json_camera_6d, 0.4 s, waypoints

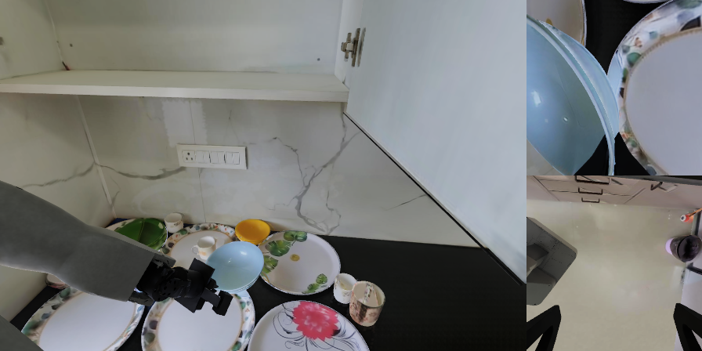R 403 221 69, 20 77 61, 98 -12 -17, 90. L -129 293 684, 38 43 82, -41 87 -26, 4. Base. Head 45 28. Camera 715, 0 -89 -46
{"right": {"position": [0.403, 0.221, 0.069], "rotation": [0.061, -0.630, 0.774, 0.978, -0.115, -0.171], "gripper": 0.090}, "left": {"position": [-0.129, 0.293, 0.684], "rotation": [0.829, 0.239, -0.506, -0.412, 0.873, -0.262], "gripper": 0.004}, "base": [0.000, 0.000, 0.000], "head": [0.781, 0.483]}

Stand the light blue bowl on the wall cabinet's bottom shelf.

{"right": {"position": [0.403, 0.221, 0.069], "rotation": [0.061, -0.630, 0.774, 0.978, -0.115, -0.171], "gripper": 0.089}, "left": {"position": [-0.113, 0.183, 0.598], "rotation": [0.846, 0.234, -0.479, -0.410, 0.860, -0.304], "gripper": 0.000}, "base": [0.000, 0.000, -0.001], "head": [0.781, 0.483]}
